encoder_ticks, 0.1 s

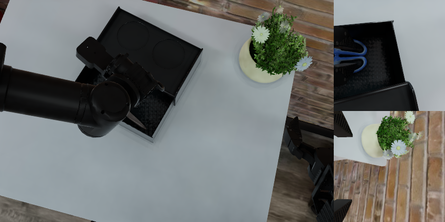R joints 4 -13 -9 -147 -33 81 -11, 478 -218 130, 81 15 -57, 17 -98 -2, 108. L joints -94 47 -118 -120 168 -55 80, 413 267 29, -3 29 -96, 92 -37 -15, 27. Camera 157 37 1010, 26 8 -96, 30 -95 0
2092,1902,1951,377,1668,2972,1920,108,982,2580,701,687,3963,1422,2957,27

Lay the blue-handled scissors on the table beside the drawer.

2092,1902,1951,377,1668,2972,1920,108,987,2580,699,691,3962,1426,2952,27
